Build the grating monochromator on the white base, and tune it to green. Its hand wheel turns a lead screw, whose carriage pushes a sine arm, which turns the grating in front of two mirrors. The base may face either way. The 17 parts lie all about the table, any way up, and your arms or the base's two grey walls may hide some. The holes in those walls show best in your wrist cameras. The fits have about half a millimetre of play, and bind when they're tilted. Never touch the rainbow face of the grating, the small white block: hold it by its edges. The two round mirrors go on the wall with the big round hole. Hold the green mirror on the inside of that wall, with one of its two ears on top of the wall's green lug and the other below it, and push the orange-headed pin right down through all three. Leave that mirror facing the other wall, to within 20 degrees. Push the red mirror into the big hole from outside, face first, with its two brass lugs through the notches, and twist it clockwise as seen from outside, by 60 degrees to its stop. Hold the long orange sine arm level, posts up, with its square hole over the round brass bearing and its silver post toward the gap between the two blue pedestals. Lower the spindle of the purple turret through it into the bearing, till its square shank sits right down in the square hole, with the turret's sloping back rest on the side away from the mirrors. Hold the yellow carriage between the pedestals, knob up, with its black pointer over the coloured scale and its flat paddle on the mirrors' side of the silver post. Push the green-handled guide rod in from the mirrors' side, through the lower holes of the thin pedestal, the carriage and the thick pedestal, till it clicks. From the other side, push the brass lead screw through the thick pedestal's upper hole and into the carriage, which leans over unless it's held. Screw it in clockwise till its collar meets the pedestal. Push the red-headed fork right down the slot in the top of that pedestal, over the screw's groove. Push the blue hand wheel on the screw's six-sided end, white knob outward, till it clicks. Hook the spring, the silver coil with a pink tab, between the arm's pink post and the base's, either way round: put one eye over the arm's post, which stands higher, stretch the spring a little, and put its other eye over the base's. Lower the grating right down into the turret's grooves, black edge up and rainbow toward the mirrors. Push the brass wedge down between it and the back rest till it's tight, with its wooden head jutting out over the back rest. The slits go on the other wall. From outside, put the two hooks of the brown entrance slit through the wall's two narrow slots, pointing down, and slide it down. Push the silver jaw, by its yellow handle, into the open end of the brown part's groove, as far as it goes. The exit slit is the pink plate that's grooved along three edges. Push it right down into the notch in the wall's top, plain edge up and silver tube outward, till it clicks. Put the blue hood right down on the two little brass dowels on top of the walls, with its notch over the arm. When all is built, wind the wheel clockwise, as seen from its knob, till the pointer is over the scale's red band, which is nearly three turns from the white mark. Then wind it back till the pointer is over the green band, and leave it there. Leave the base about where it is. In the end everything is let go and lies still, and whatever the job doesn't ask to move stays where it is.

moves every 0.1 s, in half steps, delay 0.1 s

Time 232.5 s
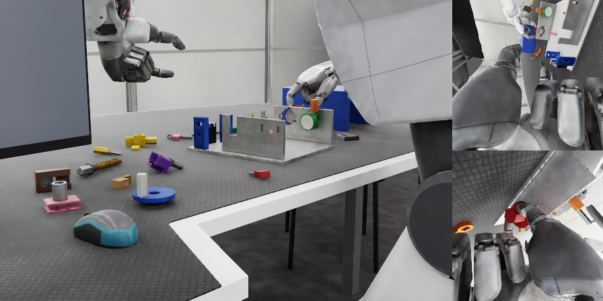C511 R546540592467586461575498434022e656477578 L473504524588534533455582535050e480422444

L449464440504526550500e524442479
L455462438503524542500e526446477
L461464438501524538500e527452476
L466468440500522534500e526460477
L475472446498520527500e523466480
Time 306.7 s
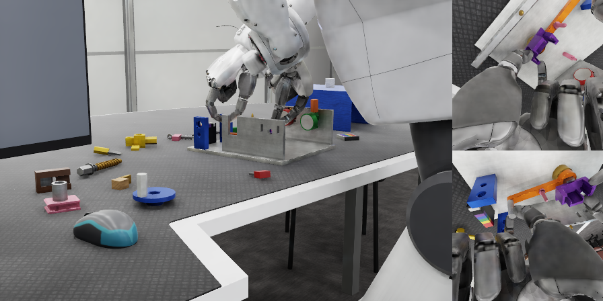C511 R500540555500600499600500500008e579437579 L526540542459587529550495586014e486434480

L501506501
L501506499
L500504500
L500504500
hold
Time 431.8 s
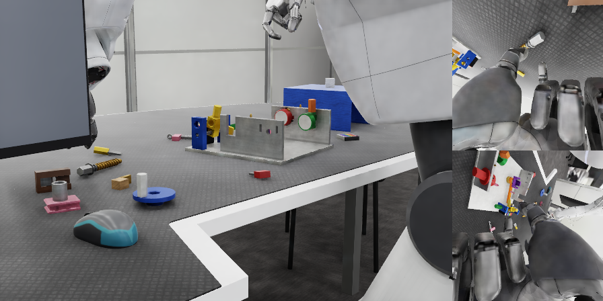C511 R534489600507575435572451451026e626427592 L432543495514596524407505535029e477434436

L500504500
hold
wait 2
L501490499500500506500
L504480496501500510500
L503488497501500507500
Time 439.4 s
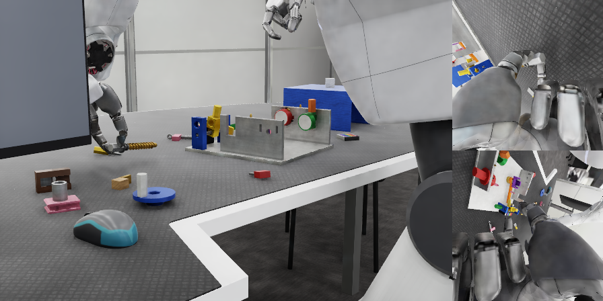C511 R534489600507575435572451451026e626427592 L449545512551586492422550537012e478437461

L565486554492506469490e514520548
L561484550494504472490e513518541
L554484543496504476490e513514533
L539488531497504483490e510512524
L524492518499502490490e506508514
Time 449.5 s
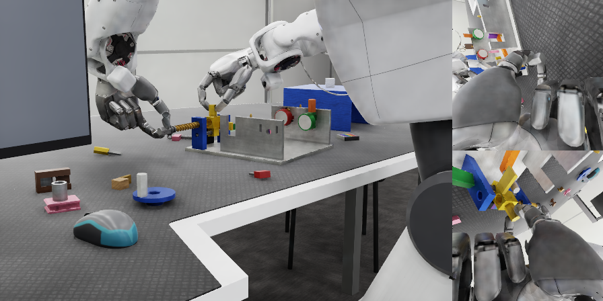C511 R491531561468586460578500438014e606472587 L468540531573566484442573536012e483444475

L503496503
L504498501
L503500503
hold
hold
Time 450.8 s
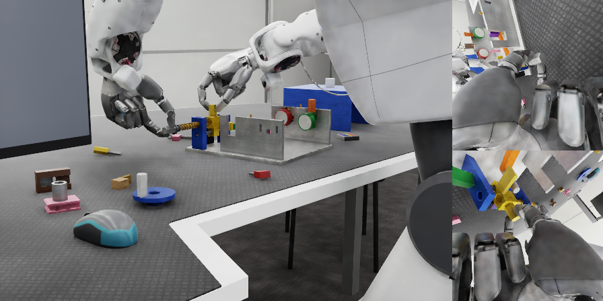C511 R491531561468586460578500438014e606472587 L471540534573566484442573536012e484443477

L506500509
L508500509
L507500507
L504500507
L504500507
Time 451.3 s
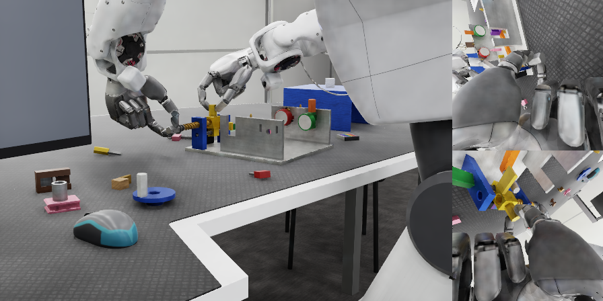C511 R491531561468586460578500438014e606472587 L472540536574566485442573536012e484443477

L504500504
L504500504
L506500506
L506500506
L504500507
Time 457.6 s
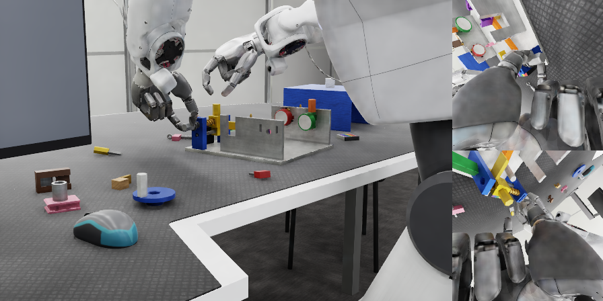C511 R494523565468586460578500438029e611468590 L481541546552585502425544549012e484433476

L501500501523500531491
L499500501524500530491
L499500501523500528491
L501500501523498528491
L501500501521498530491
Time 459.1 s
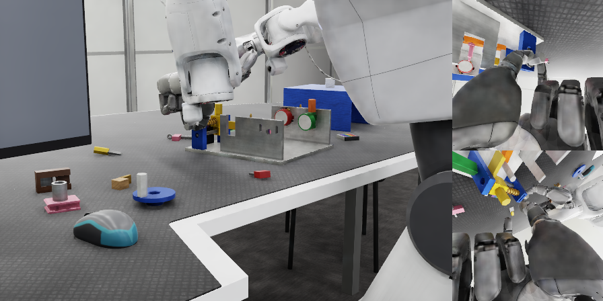C511 R494523565468586460578500438029e611468590 L482543547495588547422467554012e482440473

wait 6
L497500500500500500519
L499500501500500500519
L500500500500500500514
L504502499
hold
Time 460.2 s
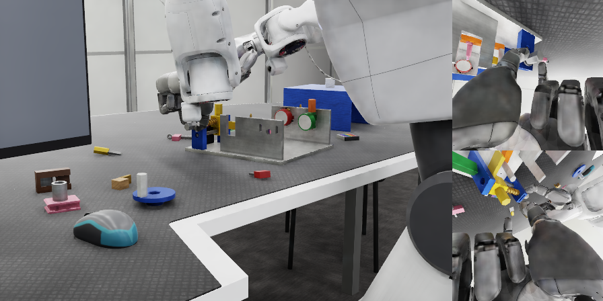C511 R494523565468586460578500438029e611468590 L481542547495588547422467553025e482439472

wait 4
L499500499493500493500
L499500499487502484500
L496498499486500483500
L496498499486500483500
L497496500482500479500e490496470
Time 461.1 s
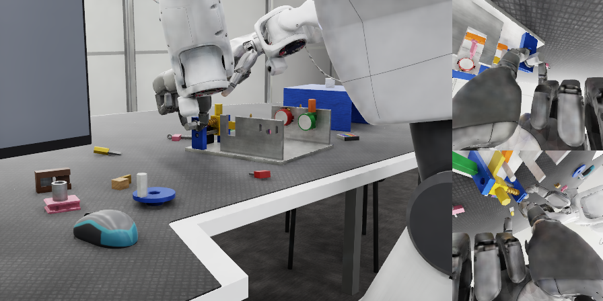C511 R494523565468586460578500438029e611468590 L482542547505592539420480557026e480439468

L497498500480500474500
L497498500480500472500
L499498499479500473500
L497498500480500474500
L499498501479500473500
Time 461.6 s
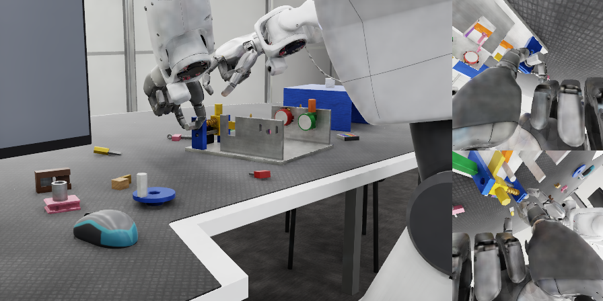C511 R494523565468586460578500438029e611468590 L481541547528594520419511558026e479438463

L500500500479500473500
L501500501479500473500
L501500501479500473500
L501500501479500473500
L503502500479500473500
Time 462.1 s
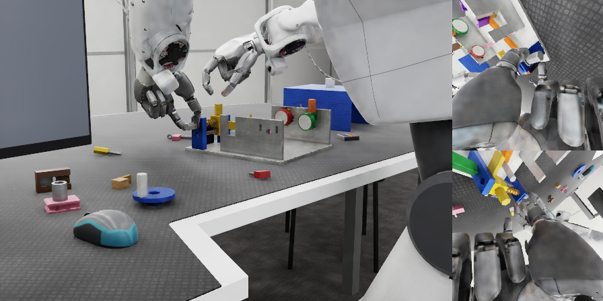C511 R494523565468586460578500438029e611468590 L480541547551586502426542552026e480440467

L503502500479500473500
L501500501479500473500
L503500503479500473500
L504502501489500483500
L504502501
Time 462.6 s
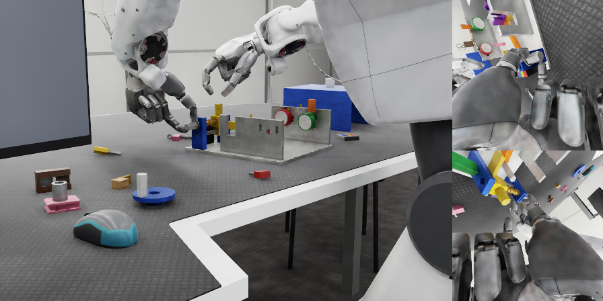C511 R494523565468586460578500438029e611468590 L480540547569571487439567542026e483446475

hold
hold
hold
L500500500500500500478
L500500500500500500478
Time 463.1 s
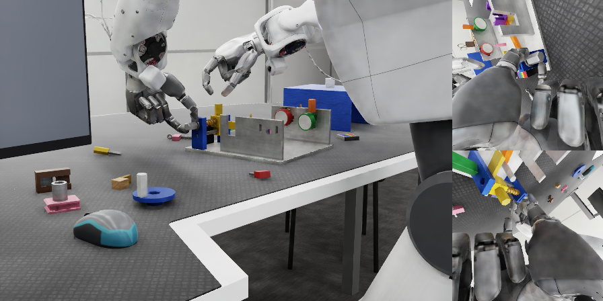C511 R494523565468586460578500438029e611468590 L480540547570570487440568542019e483447476

L500500500500500500494
hold
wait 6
L500500500510500513490
L501500501520500526490
L500498500523498528490
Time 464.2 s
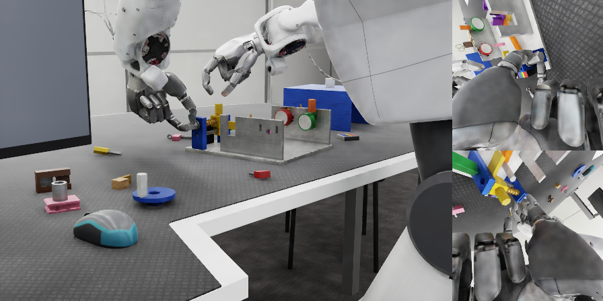C511 R494523565468586460578500438029e611468590 L480540547565575491436562545013e482445473

L500498500523498528490
L500498500523500528490
L501500501521500527490
L501500501521500527490
L500500500523500528490
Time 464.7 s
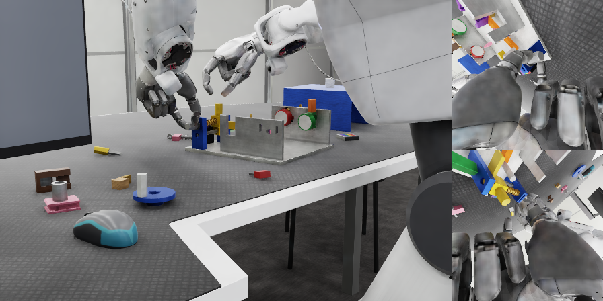C511 R494523565468586460578500438029e611468590 L481541547544590508423533555013e480439466

L499500499523500528490
L497500500523498528490
L497500500523498528490
L500500500523500528490
L500500500521500530490
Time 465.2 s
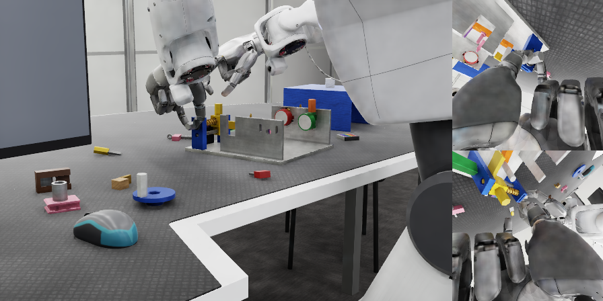C511 R494523565468586460578500438029e611468590 L482541547519594528419499558013e479438464

L499500501521498527490
L499500501521498527490
L499500499523498528490
L496500501520504520490
L496500501508506509490
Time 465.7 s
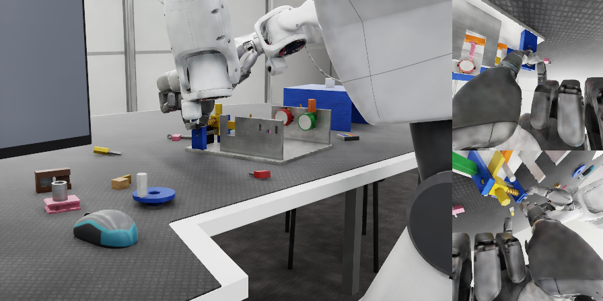C511 R494523565468586460578500438029e611468590 L482542547496588547424467555013e481439471

L494500500
L496500499
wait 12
L497500500500498500527
L497500500500498500527
L497500500500498500519
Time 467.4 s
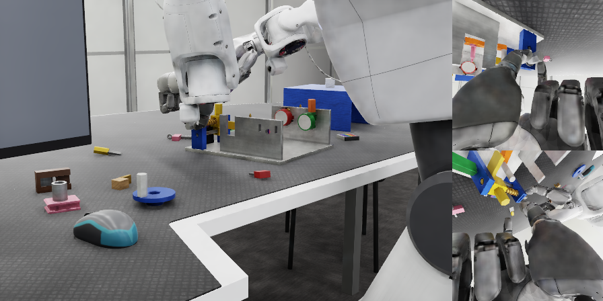C511 R494523565468586460578500438029e611468590 L481542547495587549425464556023e482440471

hold
hold
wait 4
L503490494
L503478489
L499474487
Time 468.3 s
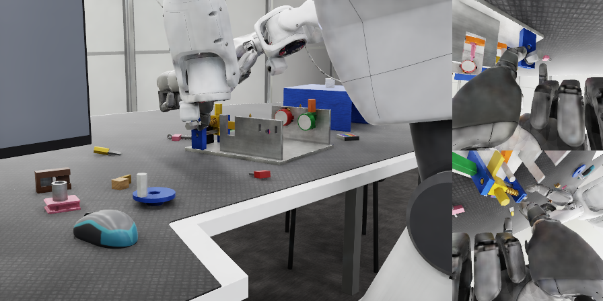C511 R494523565468586460578500438029e611468590 L482541547495587548425465556034e481439471

L499482490
L503486486500498497500
L507484482500496492500
L506482480499496490500
L504486484499498493500e483504446
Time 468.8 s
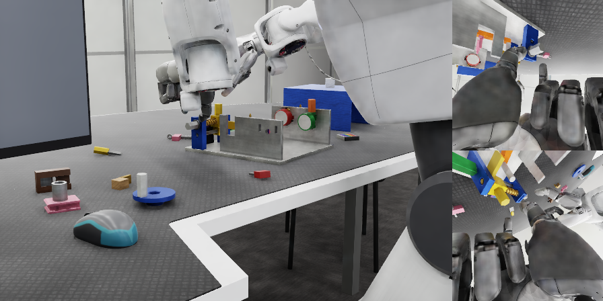C511 R494523565468586460578500438029e611468590 L483536543498588548423468555034e480434466

L509496486497494483500e480520435
L513508479496490470500
L513506484497494477500
L514504486499492479500
L518502485497490472500
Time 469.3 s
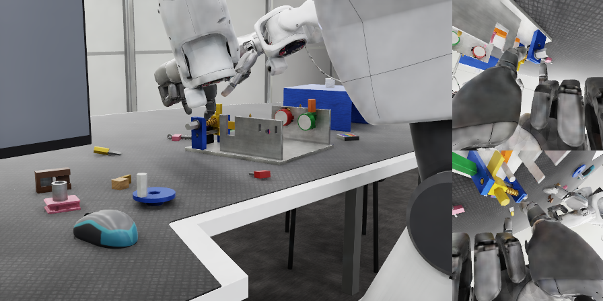C511 R494523565468586460578500438029e611468590 L486535539511588546416484551034e477437453

L514502486496494479500
L514500486499492479500e496516462
L518500485497490472500e497520455
L511502486497492480500
L513500487499490479500
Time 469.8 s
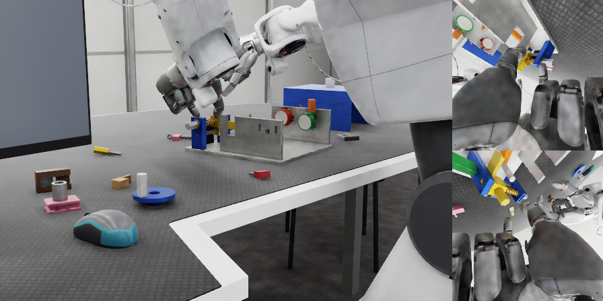C511 R494523565468586460578500438029e611468590 L490535535527585545411505545034e476441444

L521498485499488470500
L514498489499492479500
L513498487499492479500
L518498485497488469500
L511498489497490480500
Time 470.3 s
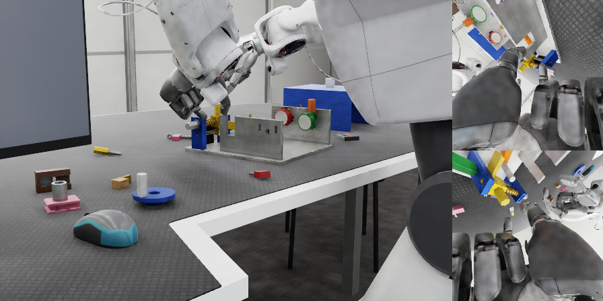C511 R494523565468586460578500438029e611468590 L495534532542577547411526536034e477443437

L511498492499490482500
L518498487497486472500
L520498483497484466500
L517496486497484466500
L516498487499482467500
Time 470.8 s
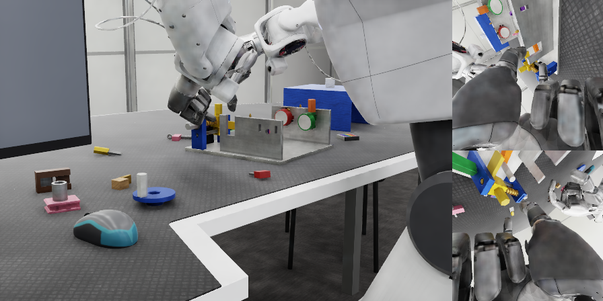C511 R494523565468586460578500438029e611468590 L499532529554566552417550524034e477445431

L516498487499482467500
L514500486497482466500
L513498487497480469500
L511500489497480469500
L509500489497480469500
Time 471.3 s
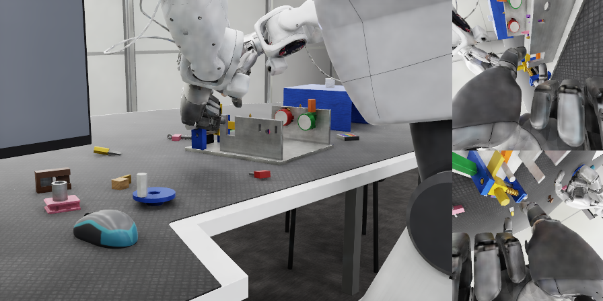C511 R494523565468586460578500438029e611468590 L503531526562549561433573510034e479448425

L509500489497480469500
L507500490497480469500
L504500490497478469500
L504500490496478470500
L503500489496478470500
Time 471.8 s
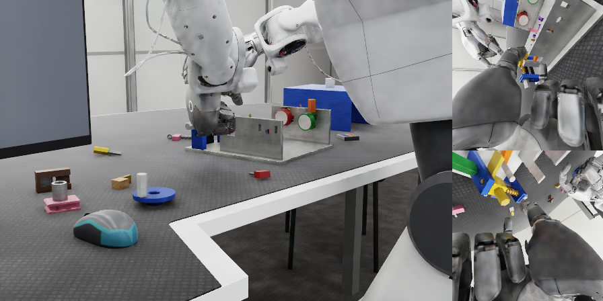C511 R494523565468586460578500438029e611468590 L504531524561532572457590496034e481451420

L501502487496478470500
L500502489497478472500
L500500489496476473500
L499500487494476472500
L496502487494476472500
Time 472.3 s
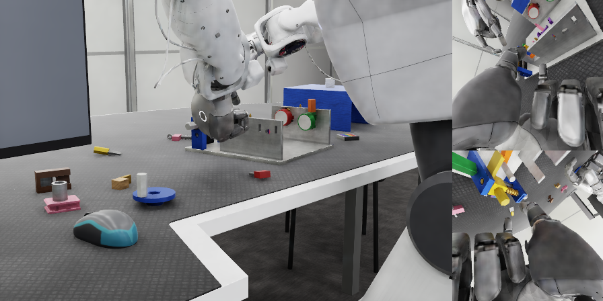C511 R494523565468586460578500438029e611468590 L504531521551520584485598486034e482452416

L497502486494476472500
L497500486494476472500
L496500487493476473500
L496500487493476473500
L496502484493476473500
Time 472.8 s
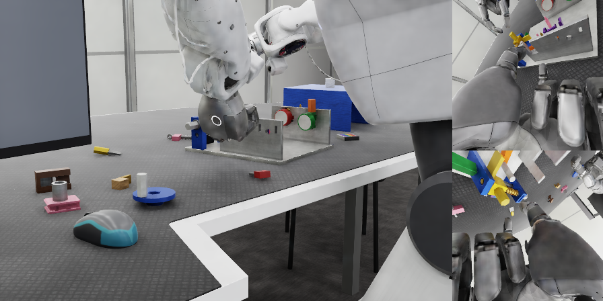C511 R494523565468586460578500438029e611468590 L503530518535513593515597481034e484452412

L496502482492476472500
L496502482490476473500
L496502482492476475500
L497502480492474475500
L499502479490474473500
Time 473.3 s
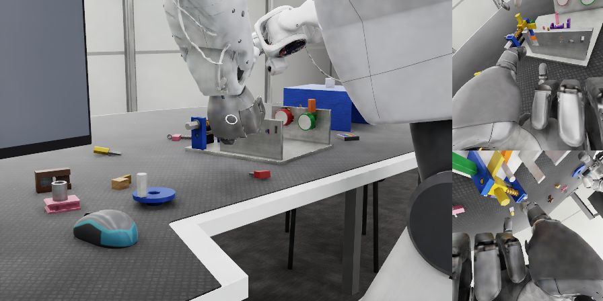C511 R494523565468586460578500438029e611468590 L502531514516513598543588481034e487451408

L499502479490476473500
L499502479489476475500
L501502476489476475500
L501504476489476475500
L503504477489476475500
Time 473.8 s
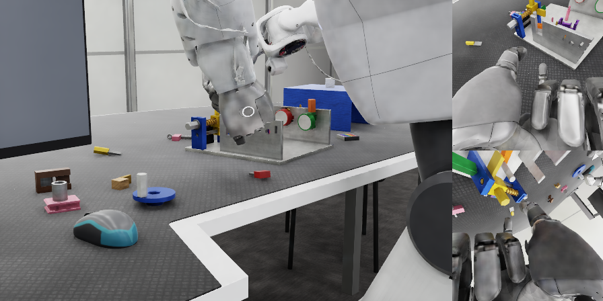C511 R494523565468586460578500438029e611468590 L501531508497521598568572486034e489450403

L504504476489476475500
L506506475487476473500
L509506475487476473500
L511508475489478475500
L511508475489478475500
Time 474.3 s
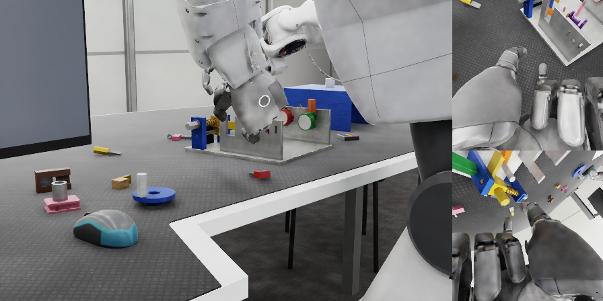C511 R494523565468586460578500438029e611468590 L502533502482534592585552497034e492449400

L506506483492486486500
L507506484492488486500
L513510479490482479500
L509508483493486484500
L510508484493488484500
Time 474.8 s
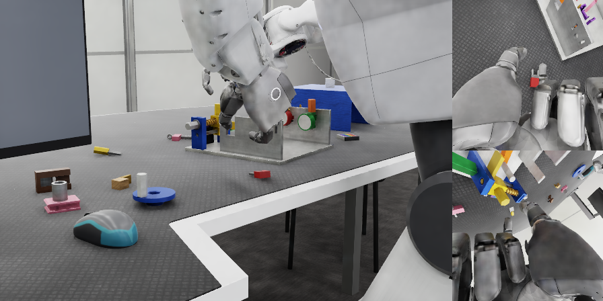C511 R494523565468586460578500438029e611468590 L505535497476545586593536507034e494448398

L514510480490484479500
L513508482492486483500
L513510484490488484500
L516514482489486480500
L514512483492486483500
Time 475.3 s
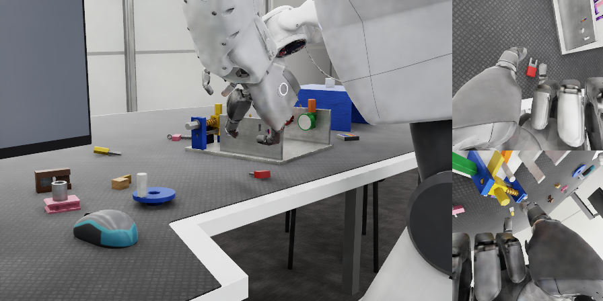C511 R494523565468586460578500438029e611468590 L508537493473556578596521518034e495447396

L514510486493488484500
L514510486493488484500
L514512486493488484500
L511510489493490487500
L510508490494492489500
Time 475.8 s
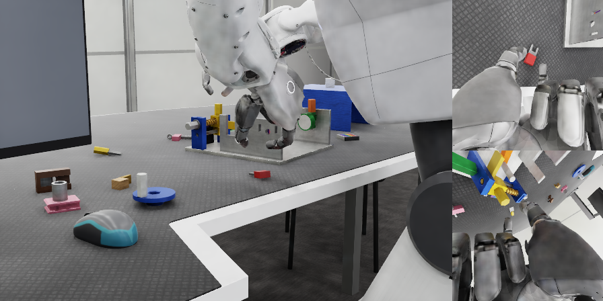C511 R494523565468586460578500438029e611468590 L511540489473565571596509528034e495447396

L509508492496492490500
L510510493496492490500
L510508493496494490500
L507506493496494490500
L507506493497494492500
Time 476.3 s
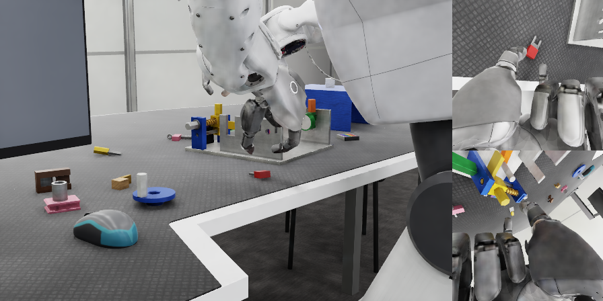C511 R494523565468586460578500438029e611468590 L513542487475571566594501534034e495448397

L506504497
L504506499497498497500
L503508497
L503508497500498497500
L503508497
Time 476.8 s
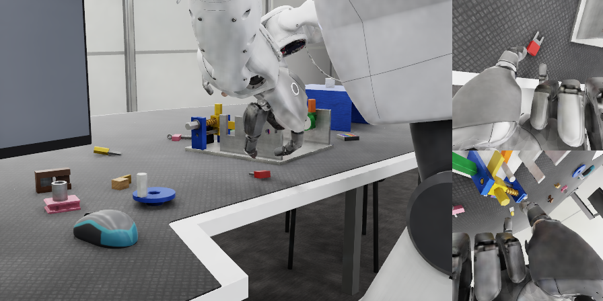C511 R494523565468586460578500438029e611468590 L515544486476573564593498537034e494448397

L504508496497498497500
L504508499
L504508499500498497500
L504508496
L503508497497498497500
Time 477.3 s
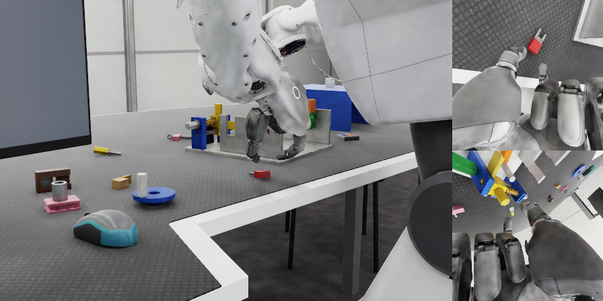C511 R494523565468586460578500438029e611468590 L515546485476574563592496539034e493449398

L503508497
L501506499
hold
hold
hold
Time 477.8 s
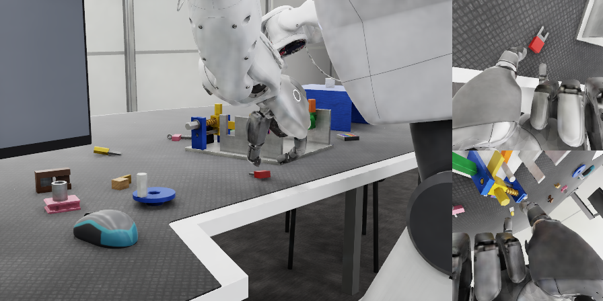C511 R494523565468586460578500438029e611468590 L516547485477575562592496539034e493449399

hold
L499506504
L499512510
L500512511
L500508508
L499508507
L499510507
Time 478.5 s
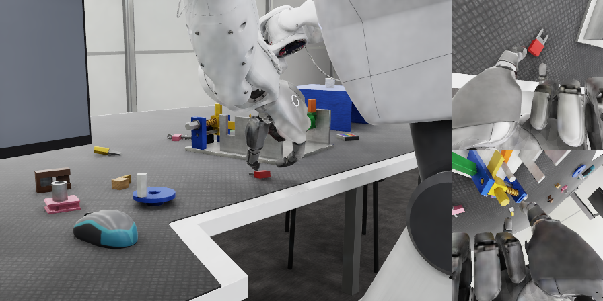C511 R494523565468586460578500438030e611468590 L515550487477575562592496539034e491451402

L500508506500502497500
L500506506
L499506507
L499506507
L500506506
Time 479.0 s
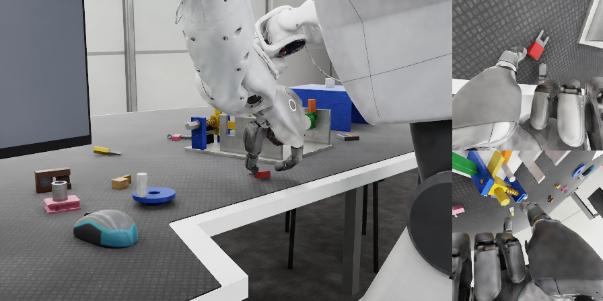C511 R494523565468586460578500438030e611468590 L515552489478575562592495538034e489452405

L499506504
L497506506
L497506506
L499506504
L500506506
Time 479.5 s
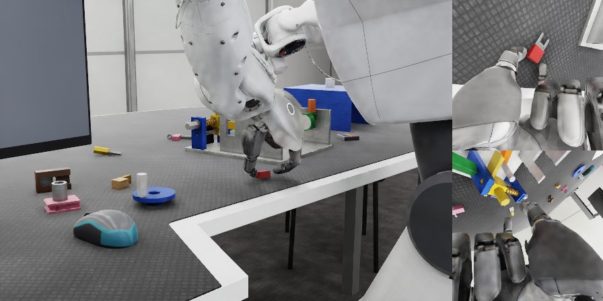C511 R494523565468586460578500438030e611468590 L514553490478575562592495538034e488454407

L499506507
L497506506
L499502504
L501500501
hold
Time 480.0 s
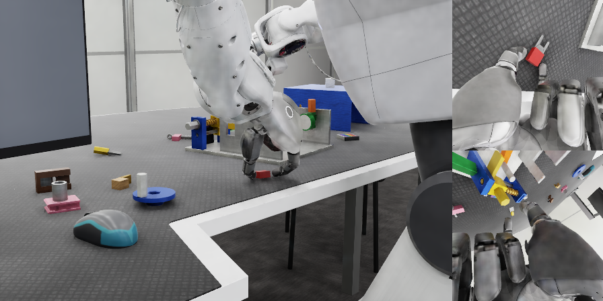C511 R494523565468586460578500438030e611468590 L514555491478575562592495539034e487454408

hold
L500500500500500500473
L500500500500500500473
L500500500500500500490
L500500500500500500494
L500500500500500500494
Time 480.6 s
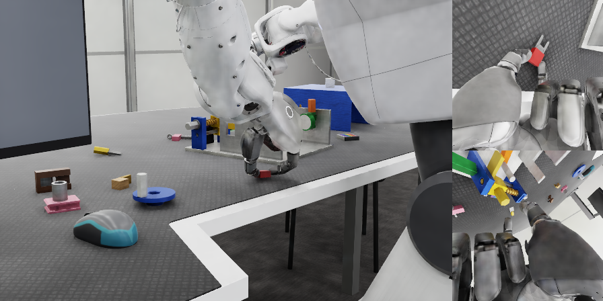C511 R494523565468586460578500438030e611468590 L514555491478575562592495539018e487454408

L500500500500500500494
L500502500
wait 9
L500490500
L500478500
L499470501
L499478501
L496480504501504504490
L496474507503508508490
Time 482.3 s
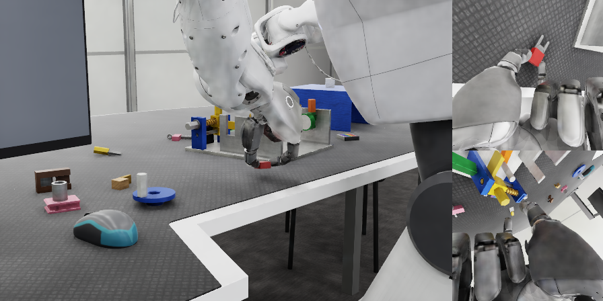C511 R494523565468586460578500438030e611468590 L514550491478575562592496538018e488452405

L496470507504508510490
L494472506504508507490
L496478504503508506490
L496478507503510508490
L493476510506512511490
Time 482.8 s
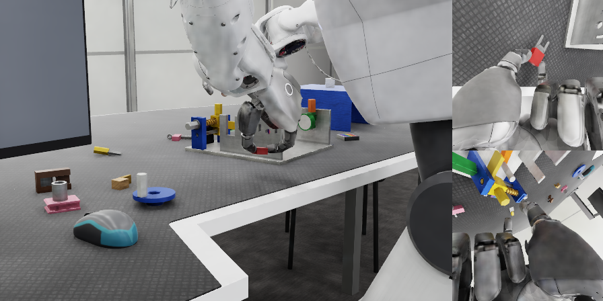C511 R494523565468586460578500438030e611468590 L513543493477571566595502531018e490450402

L491474511506512511490
L493474510504512513490
L496482507503508508490
L494484508503510508490
L494478511504514513490
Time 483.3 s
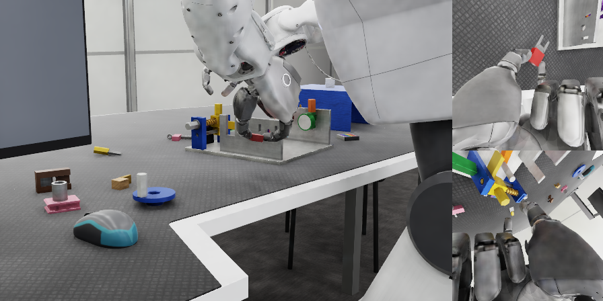C511 R494523565468586460578500438030e611468590 L511538495477567571597511521018e491449401

L493474513506514514490
L493480510504512510490
L491480511504514513490
L490478513506516517490
L490478516506516517490
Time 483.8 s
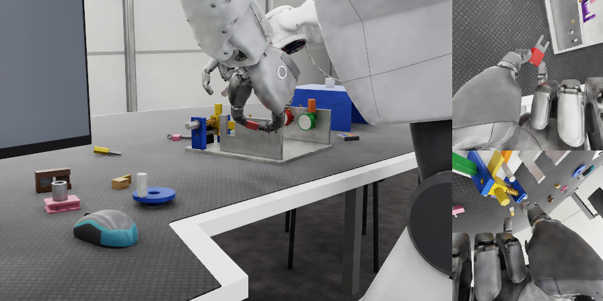C511 R494523565468586460578500438030e611468590 L509532498479561577597522509018e491448400

L494486508503510508490
L494486511504512510490
L490482516506518517490
L491482514506518517490
L491484517506518517490
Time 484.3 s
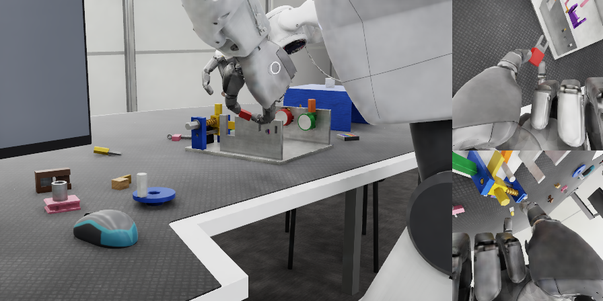C511 R494523565468586460578500438030e611468590 L506528502482555582593535497018e491448401

L490482518506520520490
L493486516506516517490
L491488517506518517490
L489488520506522520490
L491490514506516514490
